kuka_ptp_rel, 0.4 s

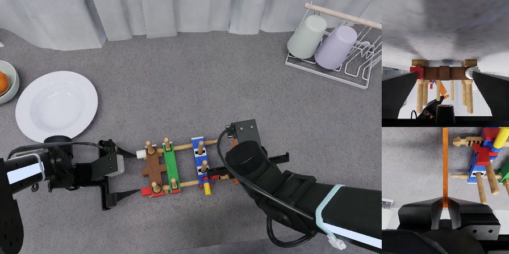R joints 28 92 28 12 22 26, 315 -158 124, 64 -6 -76, 10 100 0, 8. L joints 1 141 77 -30 60 98, 360 93 32, -10 -86 -51, 99 -11 0, 88. Camera 157 6 756, 36 -11 -92, -29 -96 1

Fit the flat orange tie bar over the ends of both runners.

R: PTP_REL {A1 0.69, A2 0.60, A3 0.73, A4 -0.40, A5 0.39, A6 0.31}
R: GRIP(0.0)
L: GRIP(89.5)
